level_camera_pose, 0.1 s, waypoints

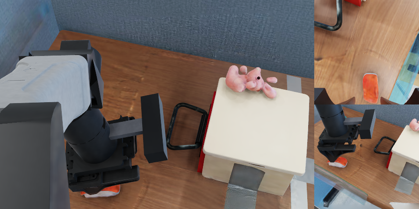R -105 569 277, 23 97 3, 7 1 -100, 46. Camera 610, 0 81 59, 100 0 0
R474642319523597503507501400046

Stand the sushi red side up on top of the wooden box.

R477650319522597501511498401045
